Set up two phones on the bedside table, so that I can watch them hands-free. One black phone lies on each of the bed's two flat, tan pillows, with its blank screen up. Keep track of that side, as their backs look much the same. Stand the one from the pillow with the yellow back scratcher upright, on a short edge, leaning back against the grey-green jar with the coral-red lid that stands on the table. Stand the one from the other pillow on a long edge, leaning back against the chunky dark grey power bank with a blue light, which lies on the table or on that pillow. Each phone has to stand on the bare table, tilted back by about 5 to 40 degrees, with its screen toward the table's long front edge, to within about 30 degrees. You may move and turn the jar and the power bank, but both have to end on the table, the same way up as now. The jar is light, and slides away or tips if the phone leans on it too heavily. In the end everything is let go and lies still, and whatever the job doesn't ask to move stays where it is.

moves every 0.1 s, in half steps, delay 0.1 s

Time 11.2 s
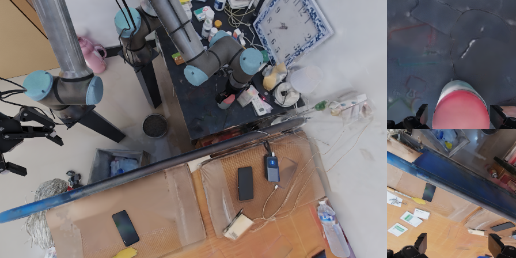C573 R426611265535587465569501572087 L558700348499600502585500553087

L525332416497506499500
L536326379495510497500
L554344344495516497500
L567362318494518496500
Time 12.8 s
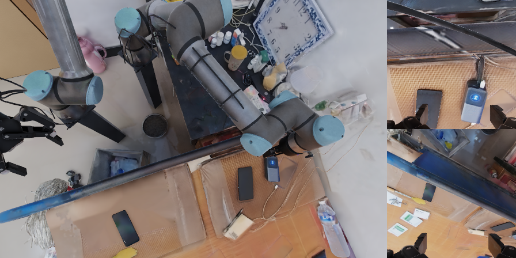C573 R426611265535587465569501572087 L604687275504599491598498522087

L604682445492524496500
L588672459495518497500
L560642472497512497500
L539614483497508499500
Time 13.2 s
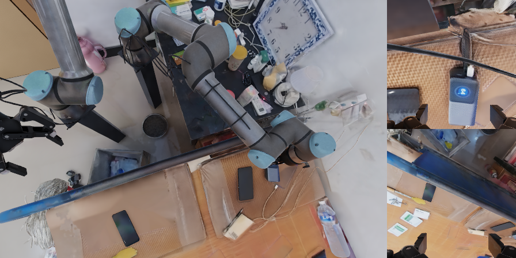C573 R426611265535587465569501572087 L618709267505599487599497512087

L522576491
L513546496
L508524498
L504512501
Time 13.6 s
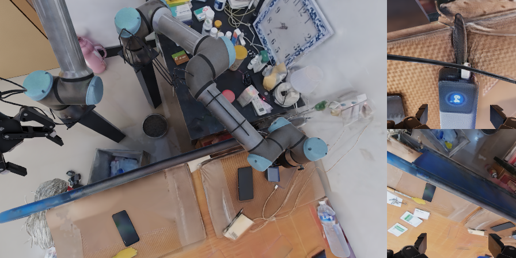C573 R426611265535587465569501572087 L621720266505599486600496509087

L503504501
hold
hold
hold
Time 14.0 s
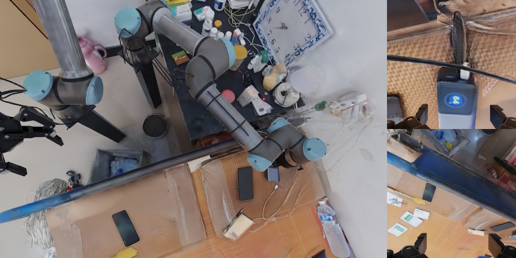C573 R426611265535587465569501572087 L621722266505599486600496509087

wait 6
L499502498502498499500
L499508498
L499516496
L498526494504498499500
L498526494
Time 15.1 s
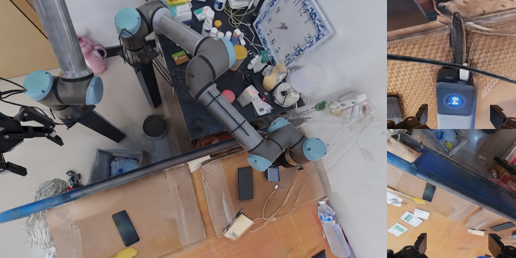C573 R426611265535587465569501572087 L622722266505599486599496509087

L499526496
L499528496
L499530496
L501530496
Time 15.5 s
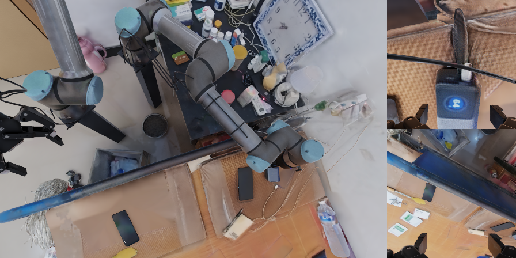C573 R426611265535587465569501572087 L622725265506599488599496510087

L501528496
L501526496
L501522496
L499520496
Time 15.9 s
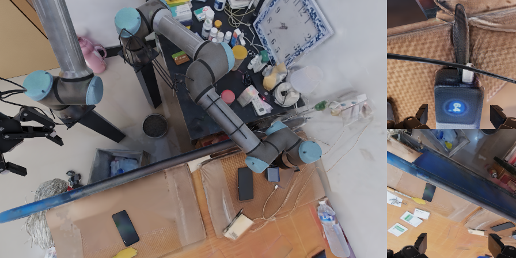C573 R426611265535587465569501572087 L622727265506599488599496510087

L499516498
L499512498
L499510498
L497510499
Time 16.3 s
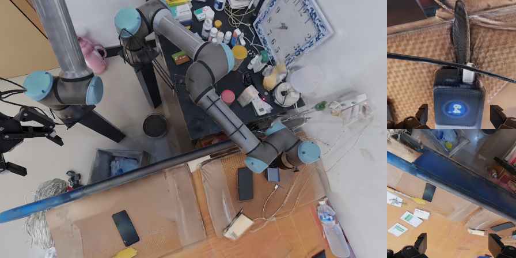C573 R426611265535587465569501572087 L622729265506599488599496510087

L499508498
L499506498
L499504498
hold
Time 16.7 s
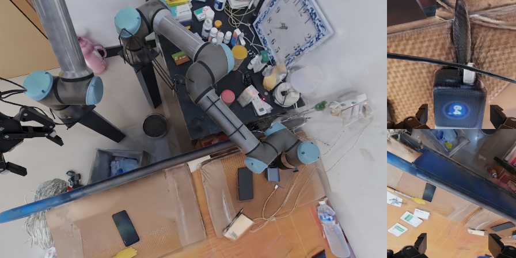C573 R426611265535587465569501572087 L622729265506599488599496510087

hold
hold
hold
hold
R504522486 L500500500500500500460
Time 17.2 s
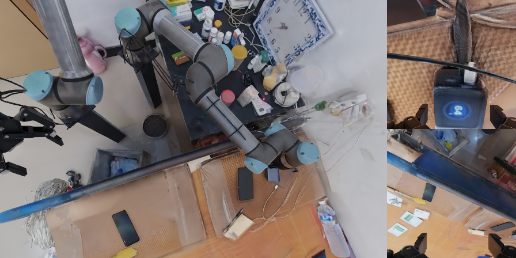C573 R426611265535587465569501572087 L622730264506599488599496510087

R505544471503500501500 L500500500500500500460
R511588444508504506500 L500498500500500500460
R515624422516506510500
R517656404524510515500 L500498500500500500460
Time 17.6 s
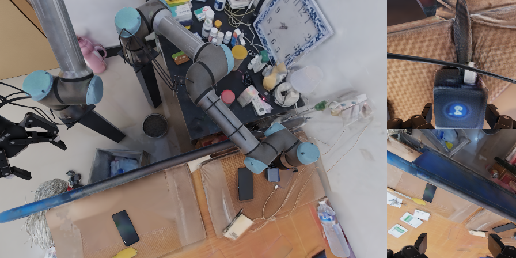C573 R426614262535587466569501572087 L622730264506599488599496510077

R520676395532512521500 L500498500500500500460
R521686388538514526500 L490474495500500500460
R522690386542514526500 L481448487497500499460
R522692381543516528500 L460398475493494498490
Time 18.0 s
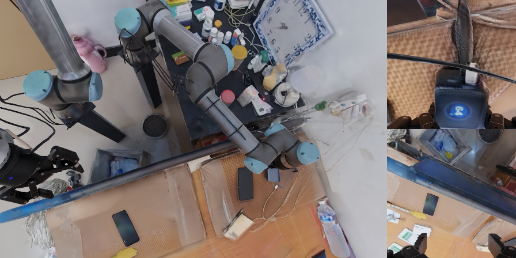C573 R429635249526594476573498569087 L621729264505599488599496510062

R524688379543516528500 L444352463489490497490
R527688376543516528500 L428314454484488497490
R526686372543516530500 L418292449482486497490
R527684369543516530500 L409280447482486497490
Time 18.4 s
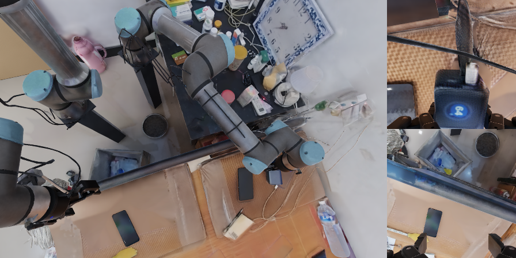C573 R431657234513599492577494563087 L616715261507599485599495513062

R528682367545516529500 L405274447482486497490
R528680365545516529500 L398272451482488497490
R530678364545516529500 L393272455484488497490
R529678362545516529500 L381278471487490498490
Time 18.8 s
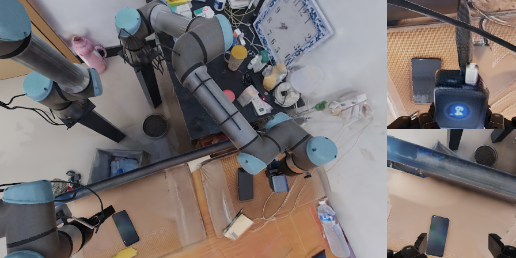C573 R434676220503600508582493557087 L606692255509597479598495519062

R531676362545516528500 L372282487487490498490
R529678362543516528500 L357306527489492497490
R529678362543516528500 L349328566489492497490
R526680374540516527500 L348374615491492497490
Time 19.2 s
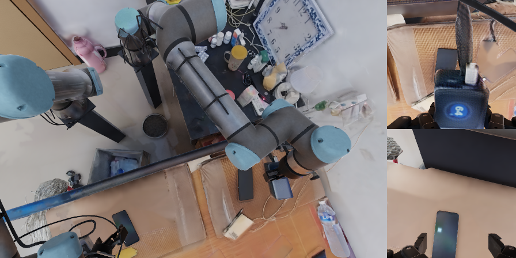C573 R438700201491595529587493549087 L589663253511596474597496524062

R523680383537514524500 L349414652491494499490
R515670415527510519500 L357456683491494499490
R507660445521508514500 L366488701493494498490
R501630477513504508500 L376512713493496498490
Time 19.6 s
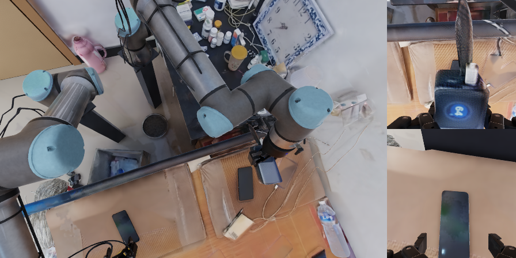C573 R441720186484589544590495543087 L572651269512595471596496527062

R496604499508502504500 L382528719493496498490
R496568506 L389542721494496500490
R496542508 L394552724494496500490
R496524506 L398560722494496500490
